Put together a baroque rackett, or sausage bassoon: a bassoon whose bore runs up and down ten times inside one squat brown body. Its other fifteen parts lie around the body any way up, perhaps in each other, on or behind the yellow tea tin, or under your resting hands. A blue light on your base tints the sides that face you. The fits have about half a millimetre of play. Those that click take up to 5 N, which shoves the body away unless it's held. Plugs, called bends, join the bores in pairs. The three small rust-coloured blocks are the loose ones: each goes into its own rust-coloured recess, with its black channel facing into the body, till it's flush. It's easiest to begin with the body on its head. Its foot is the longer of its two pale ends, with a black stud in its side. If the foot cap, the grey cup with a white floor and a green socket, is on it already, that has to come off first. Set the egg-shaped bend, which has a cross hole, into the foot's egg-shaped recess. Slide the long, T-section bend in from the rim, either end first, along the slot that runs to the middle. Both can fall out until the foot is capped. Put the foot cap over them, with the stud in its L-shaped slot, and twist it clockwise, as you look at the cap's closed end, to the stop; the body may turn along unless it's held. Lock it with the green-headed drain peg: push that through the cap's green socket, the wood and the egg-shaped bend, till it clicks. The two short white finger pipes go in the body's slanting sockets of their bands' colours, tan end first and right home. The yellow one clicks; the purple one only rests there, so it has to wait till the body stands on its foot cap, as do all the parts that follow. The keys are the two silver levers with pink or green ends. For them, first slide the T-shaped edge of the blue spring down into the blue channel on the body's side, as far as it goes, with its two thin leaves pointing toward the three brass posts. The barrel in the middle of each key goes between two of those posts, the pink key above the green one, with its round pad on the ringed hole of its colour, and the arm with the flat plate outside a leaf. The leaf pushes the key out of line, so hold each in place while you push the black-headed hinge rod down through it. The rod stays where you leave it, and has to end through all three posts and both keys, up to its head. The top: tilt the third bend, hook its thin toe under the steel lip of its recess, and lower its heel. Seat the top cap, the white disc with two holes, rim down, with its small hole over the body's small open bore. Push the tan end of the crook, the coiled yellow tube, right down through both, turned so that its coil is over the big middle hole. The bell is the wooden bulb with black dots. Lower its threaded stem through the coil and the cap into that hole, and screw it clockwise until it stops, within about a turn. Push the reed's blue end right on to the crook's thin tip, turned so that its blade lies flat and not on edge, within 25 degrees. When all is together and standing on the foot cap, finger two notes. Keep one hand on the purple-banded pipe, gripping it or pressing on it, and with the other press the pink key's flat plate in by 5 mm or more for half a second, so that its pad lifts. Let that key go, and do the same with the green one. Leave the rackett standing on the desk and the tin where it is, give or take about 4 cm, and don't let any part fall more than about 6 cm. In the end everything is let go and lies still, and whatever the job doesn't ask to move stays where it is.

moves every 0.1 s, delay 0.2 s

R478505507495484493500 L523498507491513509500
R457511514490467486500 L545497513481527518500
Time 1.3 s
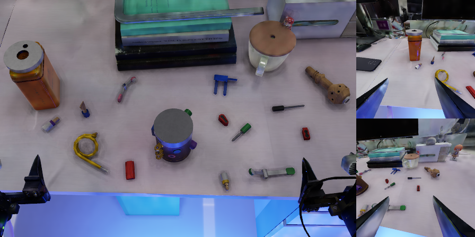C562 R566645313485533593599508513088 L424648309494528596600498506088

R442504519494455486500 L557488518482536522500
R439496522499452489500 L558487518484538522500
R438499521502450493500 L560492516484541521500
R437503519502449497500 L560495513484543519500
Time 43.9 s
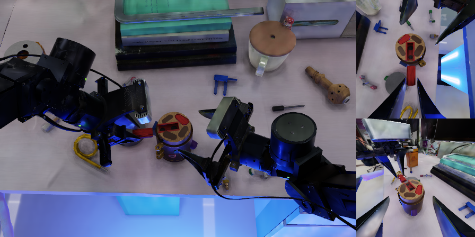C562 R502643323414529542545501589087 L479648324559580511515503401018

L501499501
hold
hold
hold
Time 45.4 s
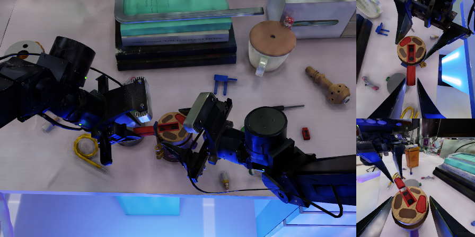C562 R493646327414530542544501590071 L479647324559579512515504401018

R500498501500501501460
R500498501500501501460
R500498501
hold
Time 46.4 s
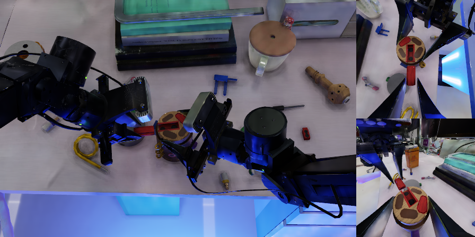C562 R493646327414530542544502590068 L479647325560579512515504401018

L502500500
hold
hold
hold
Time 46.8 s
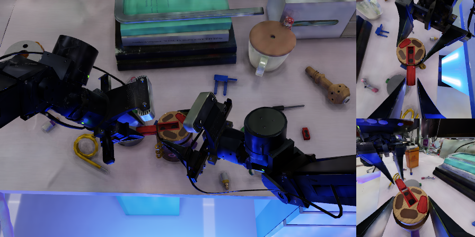C562 R493646327414530542545502589068 L480647325560579511514503401018

hold
hold
hold
L501500501
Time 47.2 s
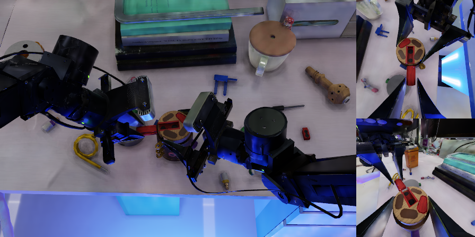C562 R493646327415530543545502589068 L480647325560579511515503401018

L502500501
L503500501
L503500501
L502500501
L502500501
L502500502
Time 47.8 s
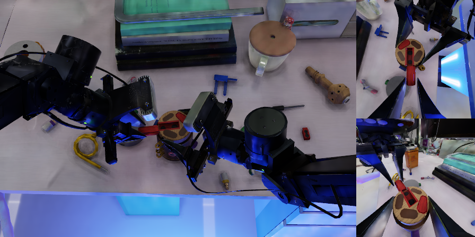C562 R493646327415530543545502589068 L481647325560579511515503401018

L503499502
L503499501
R499500498 L502499501
R498500498 L502499500
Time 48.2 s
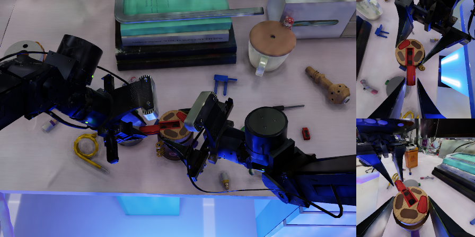C562 R494646328415530543546502589068 L482647325560579511515503401018

R498499498 L502499500
R498499498
R498500498
R499500498
R499499498
R499499499
R499500499
R499500498
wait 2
L502499501
L503499501
L503499501
L504499501
L505499502
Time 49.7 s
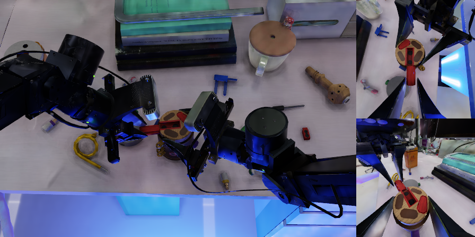C562 R494646328415530543546502589068 L482647325559580511515503401018

L505499502
L505499502
R498500499 L505499502
R498500499 L505499502
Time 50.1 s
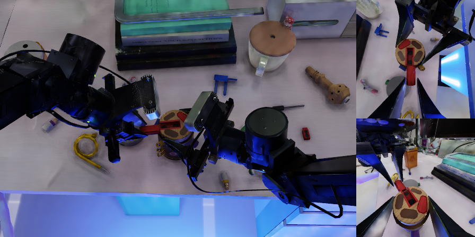C562 R494646328415530544546502589068 L482647325559580511516502401018

R498499498 L505499502
R498499498 L505499501
R498500498 L505499501
R498500498 L505499502
R498500498 L505499502
R498499498 L505499501
R498499498 L505499501
R498500498 L505499502
R498500498 L505499501
R498500498 L505499501
R498499498 L502499501
R498499498 L500499501
R498500498 L499499501
R498500498 L497499500
R499500498 L495499500
R499500499 L493499501
L494499501
L495499502
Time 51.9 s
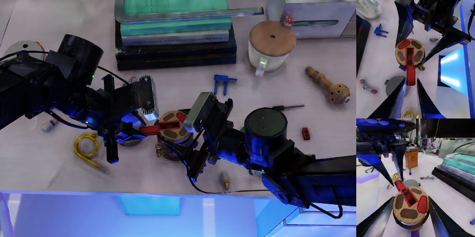C562 R493646327415530543545501589068 L482647325560579510515502401018

R502500502 L496500502
R502500502 L496500502
R502501502 L496500502
R503501503 L494501502
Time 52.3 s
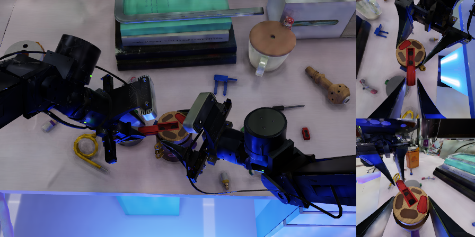C562 R493646326414529541544502590068 L482647325561579510514502401018

R503501504 L494501502
R503501504 L495501502
R503501503 L495502502
R503502503 L496502501
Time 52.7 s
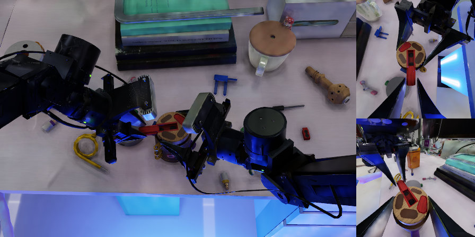C562 R492645326413529541543502590068 L482647325562578510514502401018

R503501503 L496502501
R502501502 L498502500
R501501501
R501501502 L502500496
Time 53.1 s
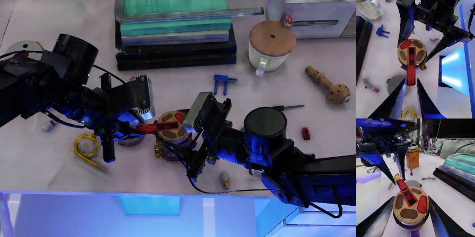C562 R493646327414529542544502590068 L480647326560579512515504401018

R501500502 L502500496
L502500497
L502499497
L502499498
hold
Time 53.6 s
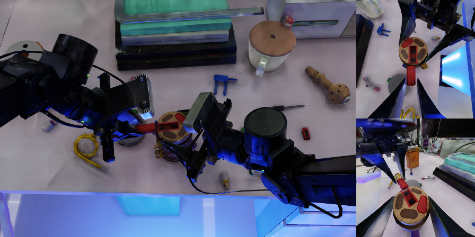C562 R493646327414530542544502590068 L480647326560579512515504401018

hold
hold
hold
hold
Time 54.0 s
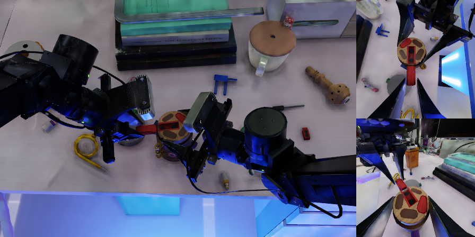C562 R493646327414530542545502589068 L480647325560579512515503401018

L500500500499500500500
hold
hold
hold
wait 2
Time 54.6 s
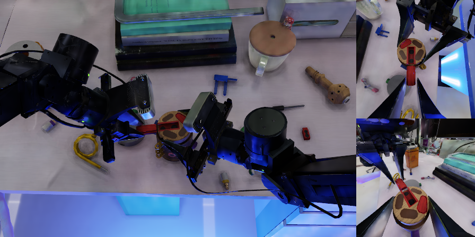C562 R493646327414530542545502589068 L480647325560579511515502401018

hold
hold
L500500501
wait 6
L501499500
L502500500
L502500501
L503500501
L504500500
L504500500
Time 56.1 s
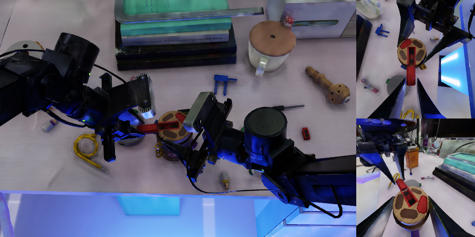C562 R493646327414530542545502589068 L481647326560579511515502401018

L503500501
L503500502
L502500502
L502500501
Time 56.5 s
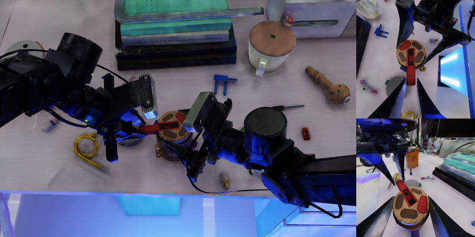C562 R493646327414530542545502589068 L482647325560579510515501401018

hold
hold
hold
hold
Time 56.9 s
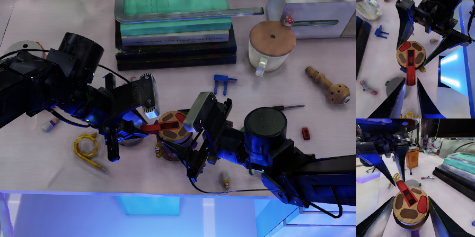C562 R493646327414530542545502589068 L482647325560579510515502401018

hold
L503500501
L506500502
L509500502
L509500502
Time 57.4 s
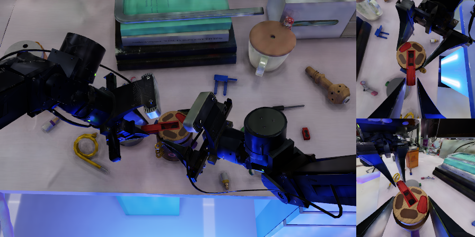C562 R493646327414530542545502589068 L483647325560579511515502401018

L509500503
L509500503
L505500502
L502500501
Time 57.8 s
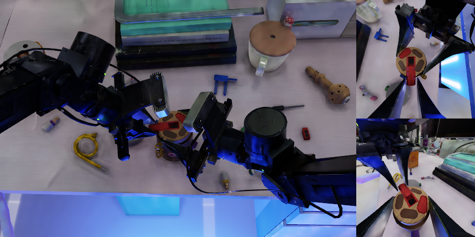C562 R493646327414530542545502589068 L487647326560579510515502401017

hold
hold
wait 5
L501500500500501500514
L501500500500501499508
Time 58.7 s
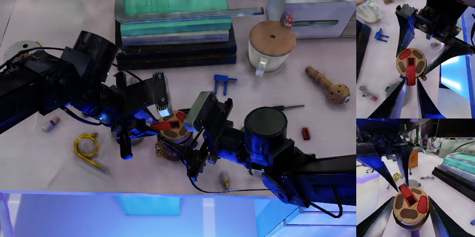C562 R493646327415530543545502589068 L487647326560580511515502401017

L501499500
L501498499
hold
hold
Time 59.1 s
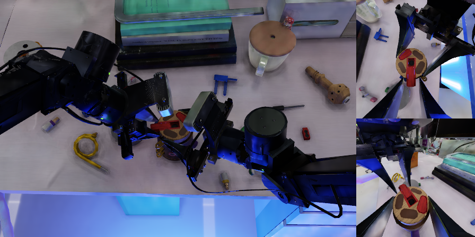C562 R493646327415530543546502589068 L487647327559580511515502401026

hold
hold
hold
hold
hold
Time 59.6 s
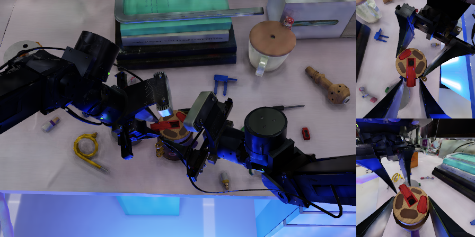C562 R493646327415530543545502589068 L487647326560579510515502401026

L495499499
L491499499
L487500499
R501501501 L484502499
R503501503 L485505500500499504500
R503501503 L486506503500498505500
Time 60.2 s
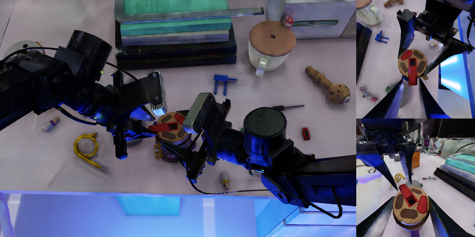C562 R493646326414529541543502590068 L486646326563577510513501401026

R502501503 L489506506500498505500
R502501503 L491506509500498504500
R502501502 L494507509499499504500
L497507507499499504500
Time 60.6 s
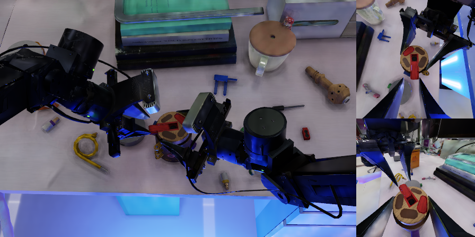C562 R493646327414529542544502590068 L483646327563577510514502401026

L500506503499499504500
L502506501499499504500
L502506501499499504500
L502506502499498504500
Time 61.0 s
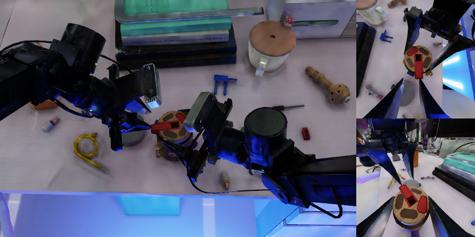C562 R493646327415530543545502589068 L485646330563577510513502401026

L502506502499498504500
L502506502499498504500
L501507503499497505500
L501507503500497505500
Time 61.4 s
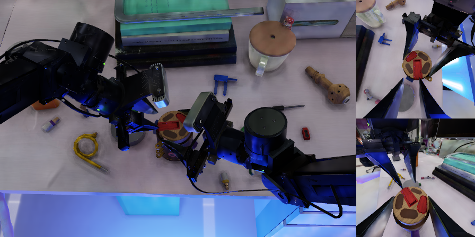C562 R493646327415530543545502589068 L488646330564577509512502401026

L499507502500498505500
L498507502500498504500
R499500498 L498507501500498503500
R499500498 L498507501500499503500
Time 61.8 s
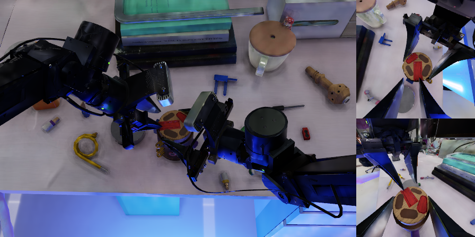C562 R494646327415530543546502589068 L489646330563577510513502401026

L494505501500499503500
L489503500500499504500
L484501499500499504500
L481500498499499504500
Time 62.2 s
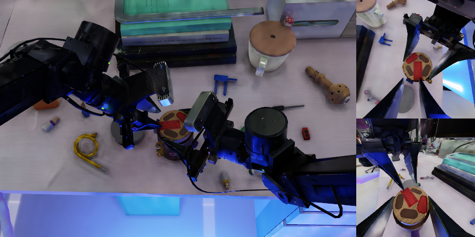C562 R494646327415530543546502589068 L489646330563577510513502401026

R501500502 L485500498499499503500
R502500504 L490502499499499503500
R502500504 L494502498
R502500503 L495502498
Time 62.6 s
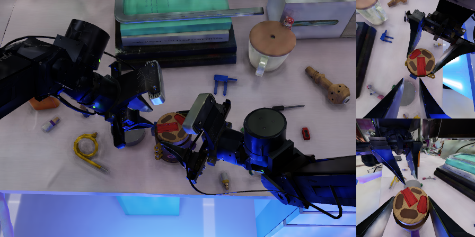C562 R493646326414529541544502590068 L485645331562578510514502401026

R501500502 L495502498
L495502498
L495501499
L496501500
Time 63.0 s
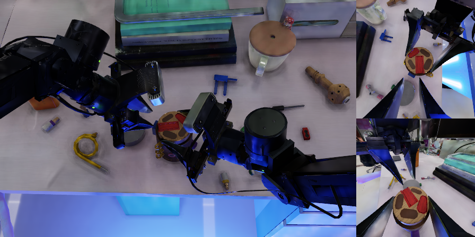C562 R493646327414529542545502589068 L485645330561578509514501401026

L498501500
hold
hold
hold
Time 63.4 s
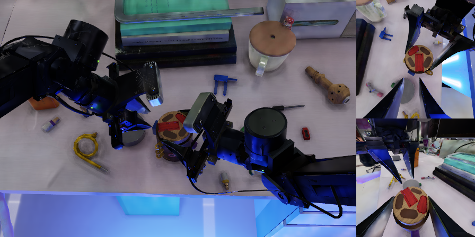C562 R493646327414530542545502589068 L484646330560579510514501401026

L491503502500499501509
L482506504500497502509
L478512506500496504523
L479515506500496505519
L479519507500495505528
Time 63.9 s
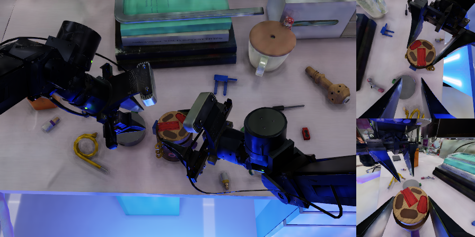C562 R493646327414530542545502589068 L479647331558580511517501401037

L477521509500495505519
L476523511501495506528
L477523510500495506519
L486515507500497504510
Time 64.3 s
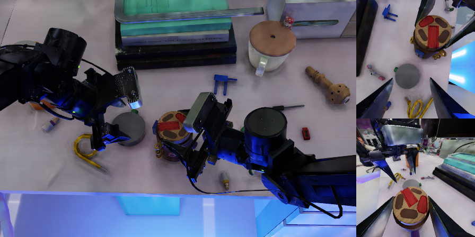C562 R493646327414530542545502589068 L471653333552584514523502403073

L495507504
L501502502
L501502501
L501502501
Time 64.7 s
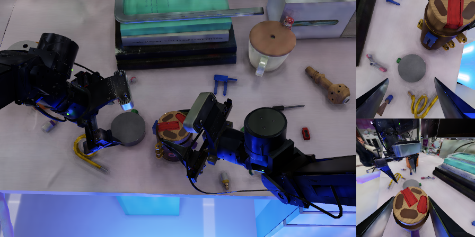C562 R493646327414530542545502589068 L466658335548587516526503404087

L501502501
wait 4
L505509501500499500500
L511518503500497500500
L513521504500496500500
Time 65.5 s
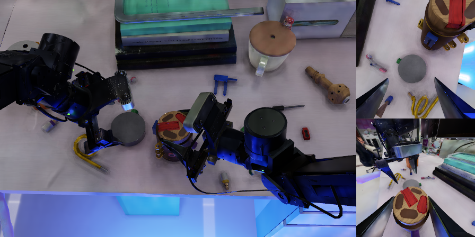C562 R493646327414530542545502589068 L466659335548586516526504404087

L511519505501496499500
L508513505
L506510504
L504506503
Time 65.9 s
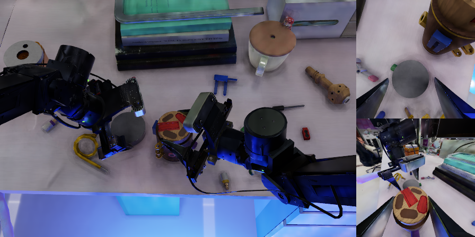C562 R493646327414530542545502589068 L470666336547586518529504404087

L502504501
L501502500
hold
L500501500499500500494
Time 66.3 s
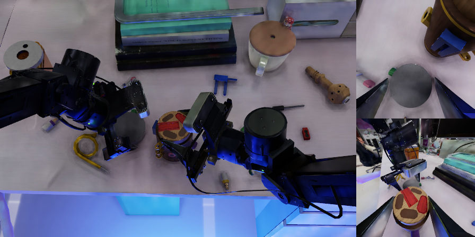C562 R493646327414530542545502589068 L472668336547586518530504405087

L500501500499500500494
L500500500499499500487
L500499500500499500487
L500499500500500500487
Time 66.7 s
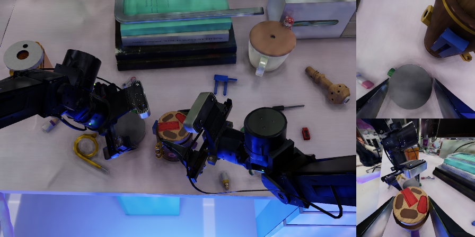C562 R493646327414530542545502589068 L472669336547586518530504405080

L500499500500500500487
L499499500500500500494
L500499500500500500494
L500499500500500500494
